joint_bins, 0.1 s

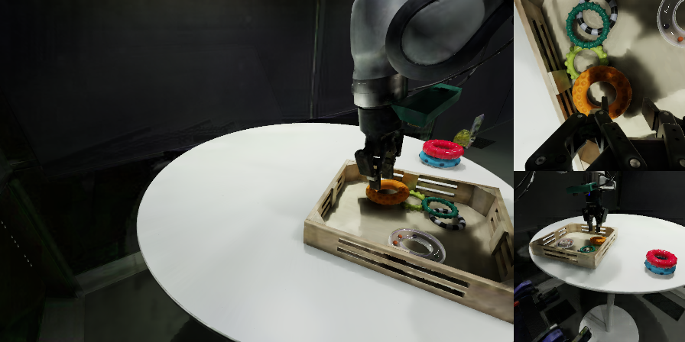R joints 14 19 1 -116 -8 124 15, 539 125 66, -15 -13 -98, -13 99 -11, 45. Camera 281 573 350, 76 -43 -48, -51 -86 -5

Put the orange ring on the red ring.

128 128 128 128 128 128 128 129
